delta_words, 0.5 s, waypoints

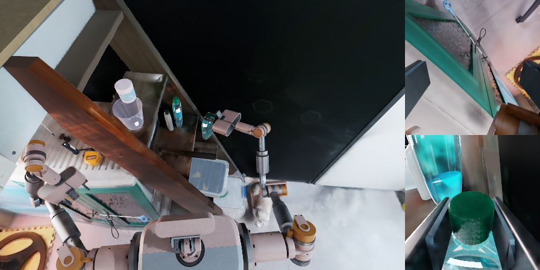R 13 938 734, -80 26 54, 57 0 83, 29. L -553 929 307, 0 100 0, -67 0 -74, 78. Camera 1490, -2 84 55, 100 2 0

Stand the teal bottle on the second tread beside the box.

R left 3 down 160 near 1 tipaway 0 close 29 L right 0
